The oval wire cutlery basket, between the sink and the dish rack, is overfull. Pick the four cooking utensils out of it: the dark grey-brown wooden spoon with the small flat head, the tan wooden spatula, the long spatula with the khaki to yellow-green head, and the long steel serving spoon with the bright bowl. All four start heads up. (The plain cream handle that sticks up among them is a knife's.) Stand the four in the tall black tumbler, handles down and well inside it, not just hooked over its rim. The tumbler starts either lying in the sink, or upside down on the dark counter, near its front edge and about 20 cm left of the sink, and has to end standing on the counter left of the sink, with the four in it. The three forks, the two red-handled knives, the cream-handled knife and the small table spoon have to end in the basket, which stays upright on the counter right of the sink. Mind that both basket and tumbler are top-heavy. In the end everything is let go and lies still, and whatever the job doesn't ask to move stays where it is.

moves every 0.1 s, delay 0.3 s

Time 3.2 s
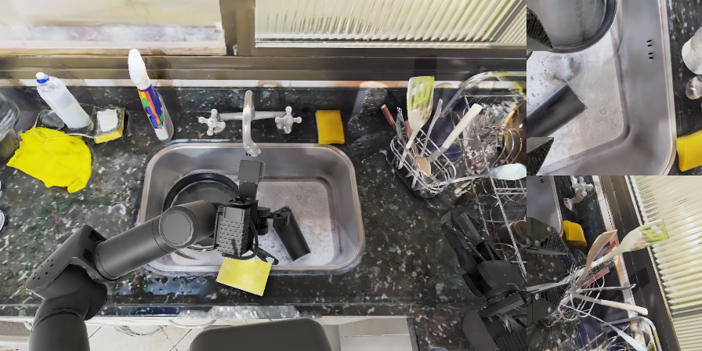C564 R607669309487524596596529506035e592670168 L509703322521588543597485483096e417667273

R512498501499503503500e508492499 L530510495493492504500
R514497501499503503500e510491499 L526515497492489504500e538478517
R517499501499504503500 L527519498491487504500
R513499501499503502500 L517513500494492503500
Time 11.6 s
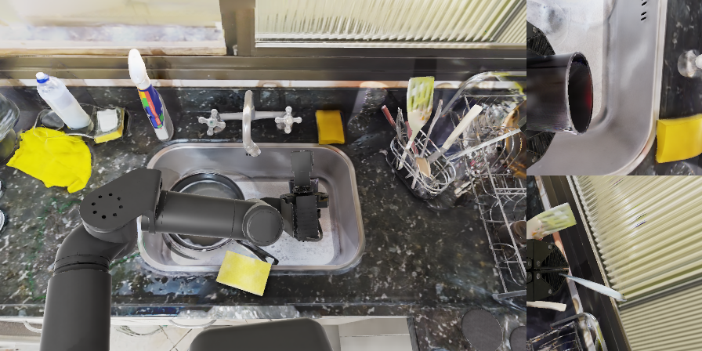C564 R621624341484531594593536504002e631639210 L533709336516583553599483496073e439638291

R477482514499495497499 L502485506510507496490e486505497
R474481515498495497499 L503484507511507496490e484506497
R475483513498495497499 L503487505509506496490
R475484512499494497499 L504487504510507495490
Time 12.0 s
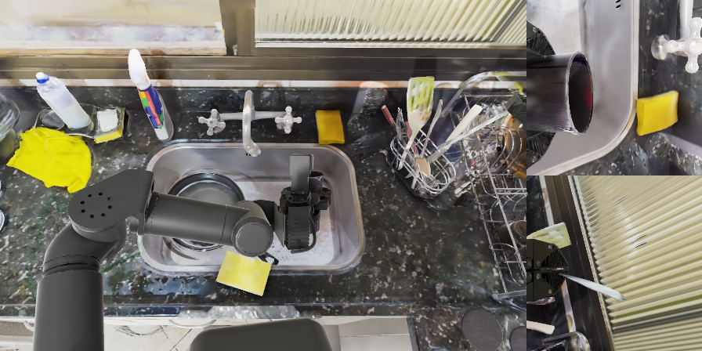C564 R612617346479534592594532510002e632631218 L535702338527573563596480482073e435637290

R472485512499494496499 L503485507511507495490
R472486511499494497499 L501487506509506496490
R471488510499495497499 L502485506510506496490
R469490509498494497499 L503483507511507496490e488507496
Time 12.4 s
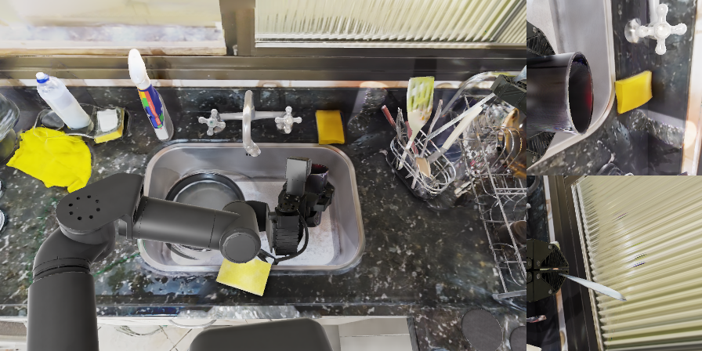C564 R601611351473537589594529516002e632623225 L537696340539560570592476469073e430638289

R469492508498494497499 L503486506510506496490e489508496
R469495506499495497499 L502488506509506496490
R466496505499495497499 L504486506511507495490
R468498504499495497499 L502487507510506496490
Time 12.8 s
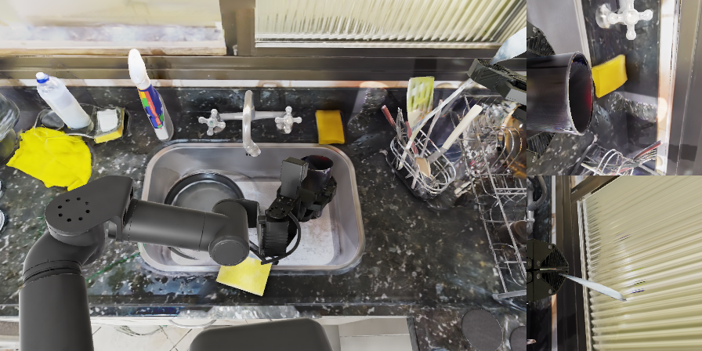C564 R589606354468540586594525523002e631616232 L539689343549547574587477457073e426639288

R467499504498495496499 L502487507509506496490
R465501503498495496499 L502485508511506496490
R467501503499495497499 L501486509510505496490
R468502502499495497499 L502488507509506496490e493509496
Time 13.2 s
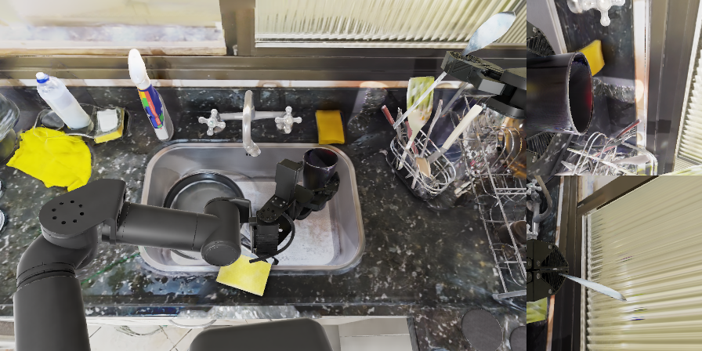C564 R577605355464542583593522529002e629611237 L542683344560532573580478444073e423640287

R464502502498494497499 L502485508511507496490e493510495
R466501502498495497499 L501488509509505496490
R468501502499495497499 L501486509510505496490
R466500503499495497499 L503483508511506495490
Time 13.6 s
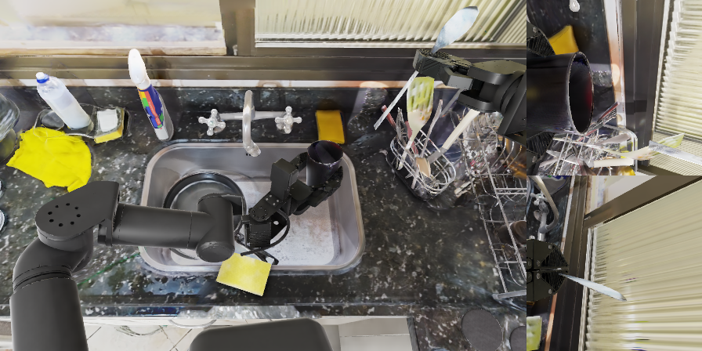C564 R564605356460545580592519535002e626606242 L544676346569517571573484433073e421642286

R468501502498495498499 L502487508509505496490
R473513500499496498499 L499496505504502498490
R477524499499497498499 L499500502
R481526497498498498499
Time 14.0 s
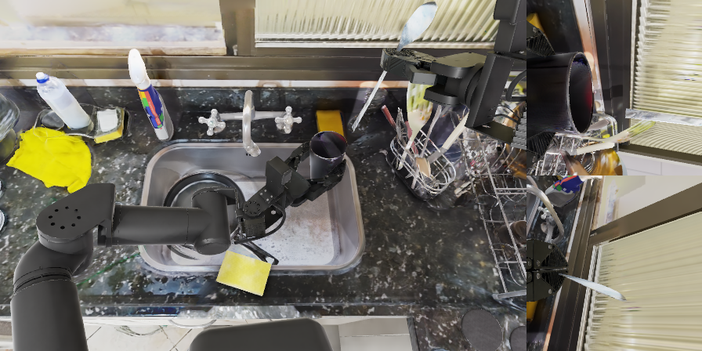C564 R550605356456548576589517541002e623602247 L546669349575503566566489426073e420644285

R490529497
R493534495
R496541494
R497527495
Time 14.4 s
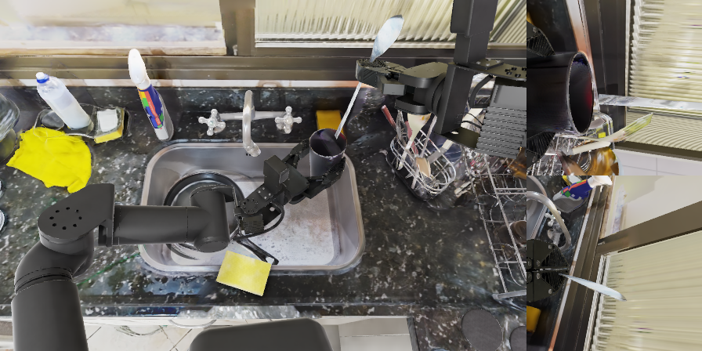C564 R544613356455549574589515543002e623603249 L546669349575502566566489425073e420644285

R497527495
R496531495
R496539494
R496528495
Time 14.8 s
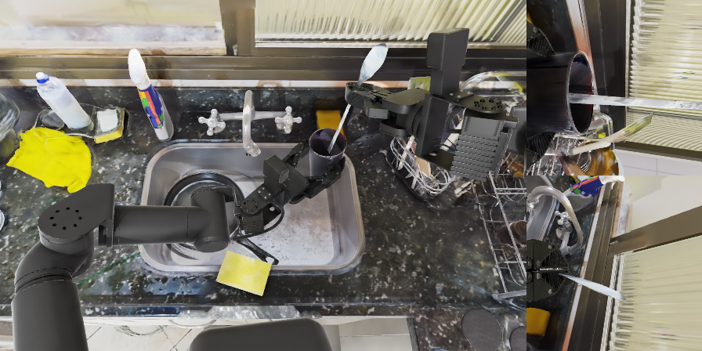C564 R543624354455549575589515543002e625608247 L546669349575502566566489425073e420644285

R497522495
R497520496
R497521496
R497517497
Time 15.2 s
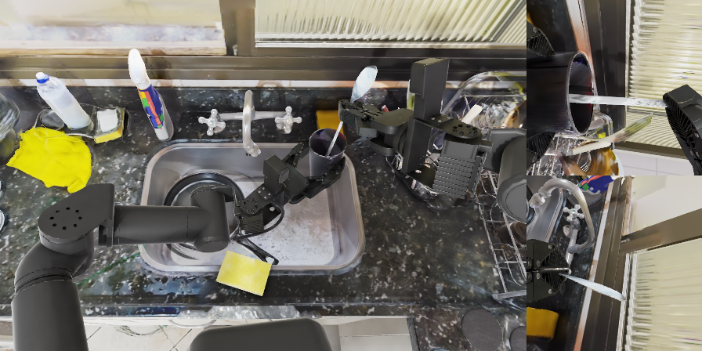C564 R542635353456550575589515543002e627612245 L546669349575502566566489425073e420644285

R497513497
R498511498
R498509498
R498508498
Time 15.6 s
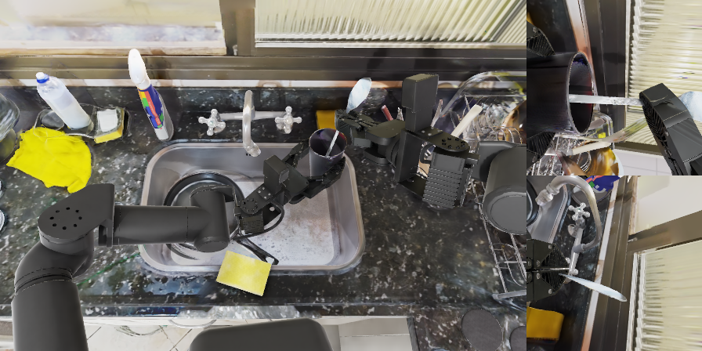C564 R541642352456550574589515543002e627614244 L546669349575502566566489425073e420644285

R498507498
R499508498
R498507498
R498505499
